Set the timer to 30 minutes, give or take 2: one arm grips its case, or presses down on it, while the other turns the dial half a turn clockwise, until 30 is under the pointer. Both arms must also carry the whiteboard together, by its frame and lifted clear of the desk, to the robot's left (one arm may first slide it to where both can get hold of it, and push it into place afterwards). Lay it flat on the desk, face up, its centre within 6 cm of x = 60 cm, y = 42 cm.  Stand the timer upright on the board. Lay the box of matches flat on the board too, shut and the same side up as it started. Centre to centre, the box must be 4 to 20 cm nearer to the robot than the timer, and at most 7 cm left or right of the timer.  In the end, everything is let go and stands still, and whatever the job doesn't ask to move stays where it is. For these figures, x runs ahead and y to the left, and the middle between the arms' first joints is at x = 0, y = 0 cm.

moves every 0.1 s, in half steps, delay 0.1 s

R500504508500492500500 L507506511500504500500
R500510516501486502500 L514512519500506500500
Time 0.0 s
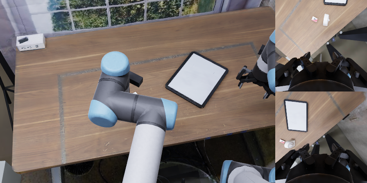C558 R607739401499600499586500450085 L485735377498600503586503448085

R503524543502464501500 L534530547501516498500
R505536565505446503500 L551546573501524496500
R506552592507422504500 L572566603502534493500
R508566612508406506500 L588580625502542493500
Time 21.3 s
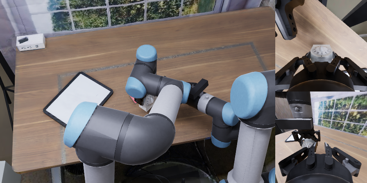C558 R533769426433536564569500572030 L511787426505600494432499427077

R347520480 L425444552488502485490
R376520494 L451462534493500489490
R403522508 L471476522496500493490
R428522518 L485486512
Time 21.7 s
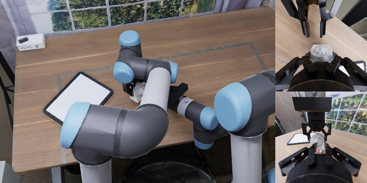C558 R514772424432536564569500572030 L501780432512599488431500427077

R444522524 L493492506
R460520521 L497494505
R472516518 L499496502
R480512512 L499496502
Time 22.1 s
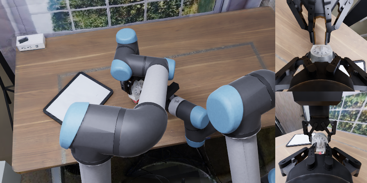C558 R508774427432536564569500572030 L500780433513598488432500427077

R487510506 L501496502
R492508502 L501496502
R494506502 L501496502
R496506499 L501496502
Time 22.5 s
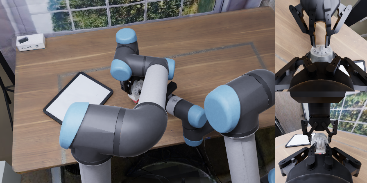C558 R507774428432536564569500572030 L500780433513598488432500427077

R496504499 L501496502
R498504499
R498504499
R498504499
R498504499
R498504499
R498504499
R498504501
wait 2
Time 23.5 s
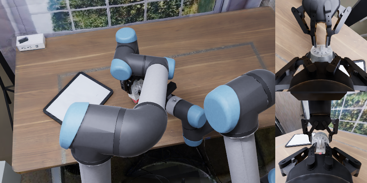C558 R506775428432536564569500572030 L500779433513598488431500427077

hold
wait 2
R499498498500498500470
R499498498500498500470
R498498499500500500470
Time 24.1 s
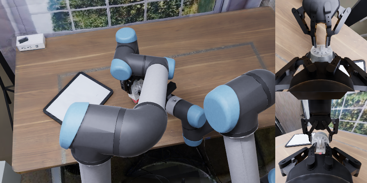C558 R506775427432536564569501573030 L500779433513598488431500427077

R499498498
R499498498490506509480
R499498498482510519491
R499498498457524541491
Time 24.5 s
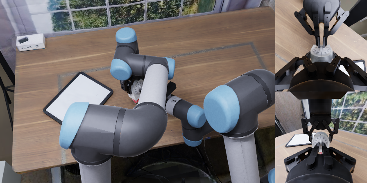C558 R506775427432536564569503572009 L500779433513598488431500427077

R498498499436534561491
R498496499413546582491
R498496499398554598491
R498496499386560608491
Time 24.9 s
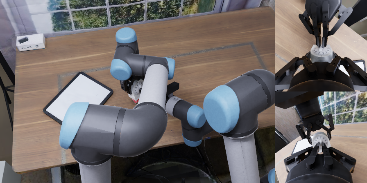C558 R506775427432536564573534559009 L500779433513598488431500427077

R498494499382564613491
R498494499378564616491
R498494499376566617491
R498494501373568620491
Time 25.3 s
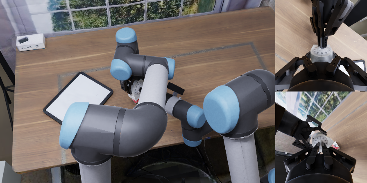C558 R505775427432536564551586506009 L500779433513598488431500427077

R500492500372568622491
R501492502368570623491
R501492502366570626491
R501494502365572628491
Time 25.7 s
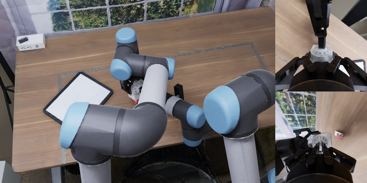C558 R505774427432536564505589455009 L500779433513598488431500427077

R501494502362574631491
R502494501368570625491
R503494503373568620491
R503494503393556602491
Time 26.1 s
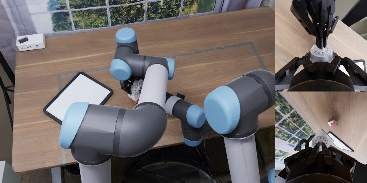C558 R505774427432536564461556427009 L500779433513598488431500427077

R502496501413546582491
R501496502441532556491
R501496502464518535491
R500496500482510517491
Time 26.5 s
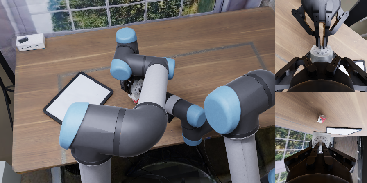C558 R505774428432536564434508425009 L500779433513598488431500427077

R500496500492504508491
hold
R500496500
hold
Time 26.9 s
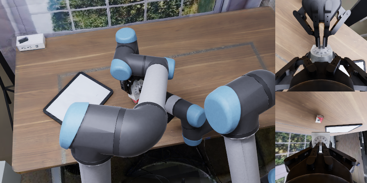C558 R505774428432536564431500427009 L500779433513598488431500427077

R500496500
R500496500501500502540
R502496499501500502540
R507492494501500502540
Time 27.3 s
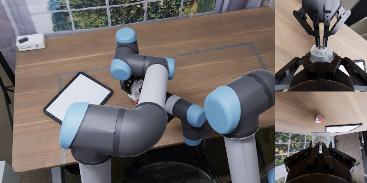C558 R505774428432536564431500427009 L500779433513598488431500427077

R511490489500500500540
R520488482498500499540 L498500501
R529486476495502495540 L496500501
R524494481486504487540 L473504507501500502490
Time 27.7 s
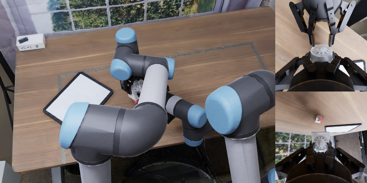C558 R507773426432537564431499427048 L500779433513598488432500427077

R518502489476506480536 L451506511501498504490
R505516503465508470532 L407510523504496507490
R494528514457510464521 L370516531506494509490
R485534521451510457507 L334520539507492511490
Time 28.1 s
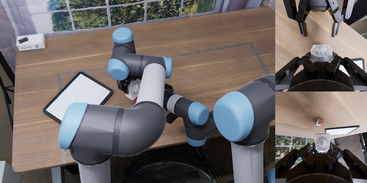C558 R508775426438550560429497429084 L493780435511599489432500426077

R480538526449512456500 L313522543509490510490
R478538527446512453500 L299524547509490512490
R477538529446512453500 L291526549509488512490
R477538529446512453500 L293530548509490512490
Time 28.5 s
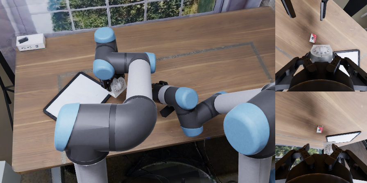C558 R506780429452573549425496433085 L471782440508599493435500424077

R475538530446512453500 L295532546509490512490
R474536528446512453500 L306542543507490511490
R474538528446512453500 L318548539507492511490
R474540528446512453500 L338556536506492509490
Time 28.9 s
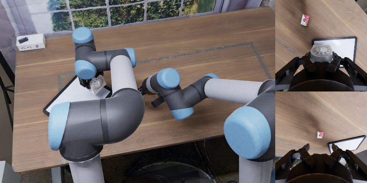C558 R502786433470590532421496438085 L448786445503600497439500421077

R476540527446512453500 L353562532506494507490
R478550527449512456500 L383562526504496505490
R480558524453510459500 L408560521504496505490
R484574519462508469500 L440552514
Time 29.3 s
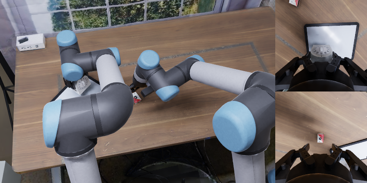C558 R500790436487598514418498442085 L433792449501600499441500420077

R489590513473506476500 L461546509
R494590508483504484500 L478536504
R497588503491502490500 L486528504
R498570501495502495500 L492520502
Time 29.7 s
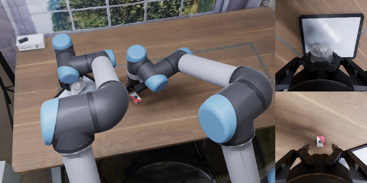C558 R498801438499600501416500445085 L427797450500600500441500419077

R500550500 L494514500
R500532500 L496512499
R500518500 L495510497
R500510500 L497508497
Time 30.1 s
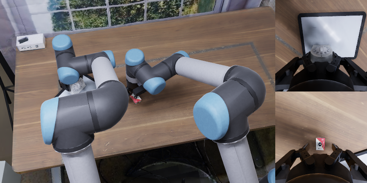C558 R498807438500600500416500445085 L427798450500600500442500419077

R500506500 L498506499
R500504500 L498504499
L498504499
L498504499
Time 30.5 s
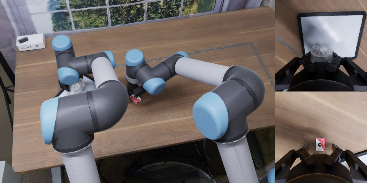C558 R498808438500600499416500446085 L427799450500600500441500419077

L498504499
L498504499
hold
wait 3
R502502499500500500460 L500500500500500500514
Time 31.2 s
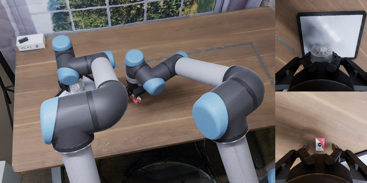C558 R498808438500600500416500446085 L427799450500600500441500419077

R504504499500500500460 L500500500500500500509
R504504499500502500460 L500496500500500500509
R504504499 L500492500500500500509
R504504499500502500460 L500468500500500500509
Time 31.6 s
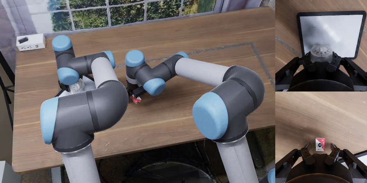C558 R498808438500600499416500446061 L427799450500600500441500419085

R502502499500502500460 L500446500
R502500499500502500460 L496414495
R501500502500500500460 L491390488
R501490502500500500461 L469384463
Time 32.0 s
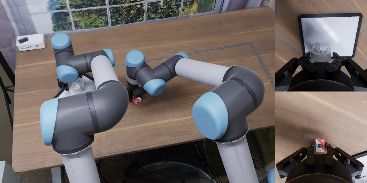C558 R498809438500600499416500446037 L426795450500600499441499419085

R500480500500500500466 L450386439
R485462498500500500466 L423400407
R472444495502500499466 L403414381
R441432489 L387426361
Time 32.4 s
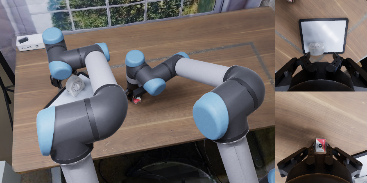C558 R498807437500600499416500446035 L419781442500600500441499419085

R416424481 L380434348
R402428477 L376438341
R396432475 L375440339
R411448479 L375442337
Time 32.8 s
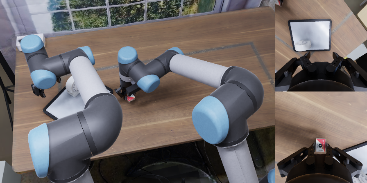C558 R488799435500600500415500447035 L404774424500600500441500419085

R427460483 L375442337
R451472488 L381446346
R471482493 L390448356
R484490496 L413458385
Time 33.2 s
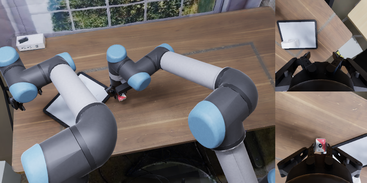C558 R480794433500600500415500447035 L389768405500600500441500419085

R491494498 L432464411
R496496499 L458474443
R498496501 L475480468
L487484483
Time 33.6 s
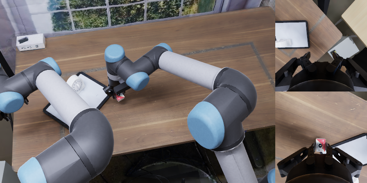C558 R479794433500600500415500447035 L382765395500600499441499419085

L496488493
L499488498
L500490500
L502490499
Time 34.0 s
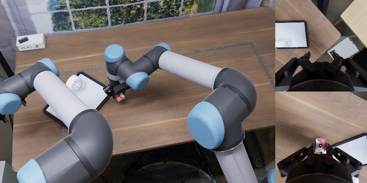C558 R479794433500600500416500447035 L380765394500600500441499419085

L502490499
L502490501
L502490501
L502490501
L502490501
L501492502
L501496502
hold
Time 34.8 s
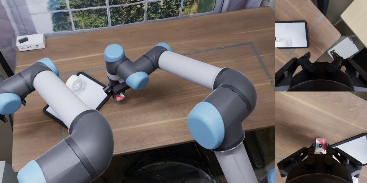C558 R479793433500600500416500446035 L380763394500600500441500419085

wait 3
R487502497
R474502495
R436502484
R404504476
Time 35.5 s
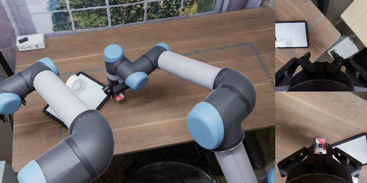C558 R477793433500600500416500446035 L381763394500600500441500419085

R364506467
R338508459
R326516456
R324524455
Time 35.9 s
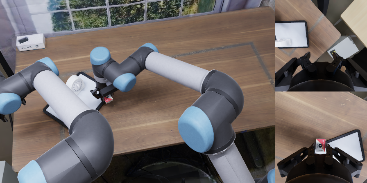C558 R463794430500600500416500446035 L381763394500600500441500419085

R339536457
R355546461
R383550468
R408554473
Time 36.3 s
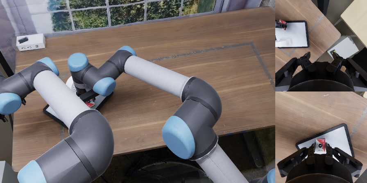C558 R441798424500600500416500446035 L380763394500600500441500419085

R437548482
R461544488
R479534493
R489526497
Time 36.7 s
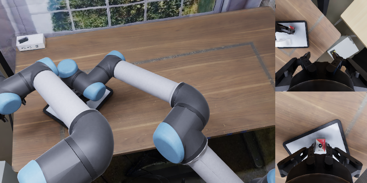C558 R434803422500600500416500446035 L380764394500600500441500419085

R496518499
R498512499
R498508501
R498504501
